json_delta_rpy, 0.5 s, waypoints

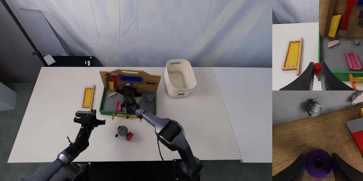R 478 23 140, 83 7 -56, 10 96 27, 41. L 297 218 180, 89 -7 -46, -9 -100 -2, 10. Camera -7 -1 988, 48 -3 -88, -2 -100 2

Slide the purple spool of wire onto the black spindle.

{"right": {"position": {"x": -0.9, "y": 0.1, "z": -0.1}, "grip": 0.54}, "left": {"position": {"x": 0.1, "y": 0.1, "z": 0.0}, "grip": 0.00}}
